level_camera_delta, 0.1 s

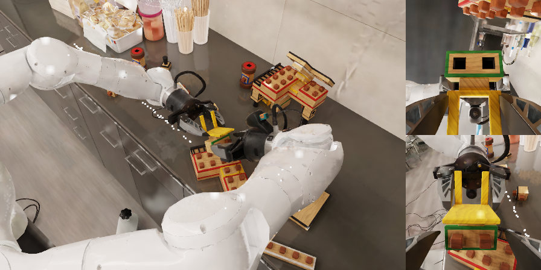R 56 653 508, -62 56 55, 75 22 62, 74. L 29 650 540, 64 -9 -76, 76 21 61, 51. Camera 807, 0 78 63, 100 0 0

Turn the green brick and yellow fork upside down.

R493505504500500500501 L500500500500500500459
